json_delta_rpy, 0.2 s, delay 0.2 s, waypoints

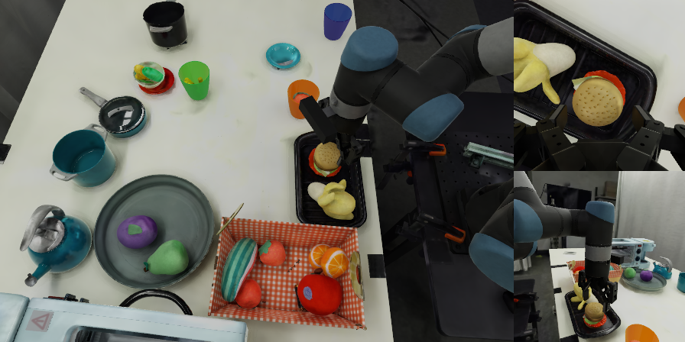R 353 -141 81, 0 0 -100, 50 -87 0, 76. Camera 499 274 750, 2 -46 -89, -100 -7 1

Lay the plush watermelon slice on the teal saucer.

{"arm": {"position": {"x": 0.2, "y": 0.0, "z": 27.7}, "rotation": {"roll": 0.0, "pitch": 0.2, "yaw": -0.7}}}
